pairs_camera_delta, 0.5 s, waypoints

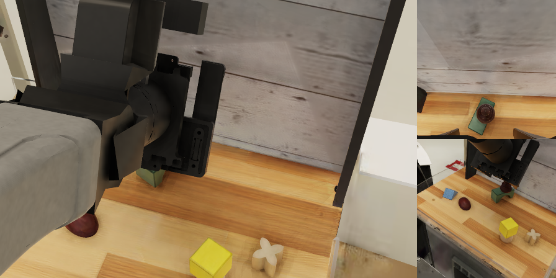R -50 4 652, 18 -16 97, 97 20 -15, 74. Camera 607, 0 -60 -80

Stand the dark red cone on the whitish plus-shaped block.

position x=+2 y=-2 z=+29 rotation rx=+0.4 ry=+0.1 rz=+0.0 grip=-11
